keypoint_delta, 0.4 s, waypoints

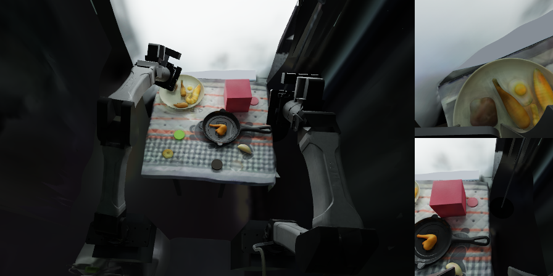R 247 626 428, 4 68 74, 100 0 -5, 73. L -153 798 707, 24 76 61, 90 6 -43, 55. Camera 849, 2 87 49, 100 -2 0

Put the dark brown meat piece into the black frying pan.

R500500500496500500504500500 L508525513505501495498501500
